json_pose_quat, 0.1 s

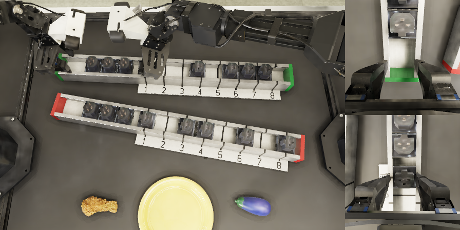R 228 82 68, 2 40 -92, 100 -7 -1, 44. L 245 288 57, 0 -19 -98, -100 5 -1, 45. Camera -119 10 684, 32 0 -95, -1 -100 -1
{"right": {"position": [0.228, 0.082, 0.068], "rotation": [0.144, -0.717, -0.666, -0.146], "gripper": 0.044}, "left": {"position": [0.245, 0.288, 0.057], "rotation": [0.064, 0.684, -0.723, 0.070], "gripper": 0.045}}

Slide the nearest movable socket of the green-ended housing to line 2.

{"right": {"position": [0.234, 0.077, 0.087], "rotation": [0.148, -0.712, -0.668, -0.159], "gripper": 0.021}, "left": {"position": [0.239, 0.293, 0.051], "rotation": [0.064, 0.683, -0.725, 0.055], "gripper": 0.044}}
